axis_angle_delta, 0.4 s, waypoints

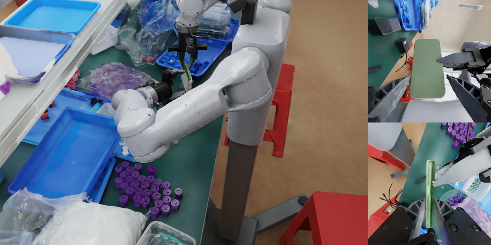R 256 -121 260, 0 13 -99, 88 47 6, 15. L 243 -73 235, -50 -86 -12, -1 -13 99, 81. Camera -85 931 1024, 23 -69 -68, -95 -32 0

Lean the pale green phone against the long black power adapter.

right rotation: -0.02 -1.00 0.05 0.1; gripper: 0.0
left position: 1.1 2.0 0.1; rotation: 0.98 -0.19 -0.09 0.5; gripper: 8.3
